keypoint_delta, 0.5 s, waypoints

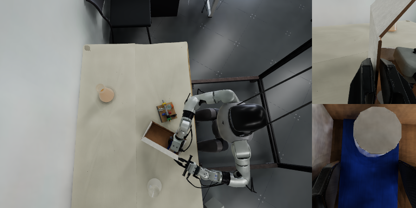R 112 1123 12, -25 82 -51, -90 0 43, 60. L 112 1000 -61, -88 1 48, 48 -6 88, 8. Camera 1143, 0 97 25, 100 0 0

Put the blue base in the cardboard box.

R501504501485502507514502494 L500500500498500496502500504
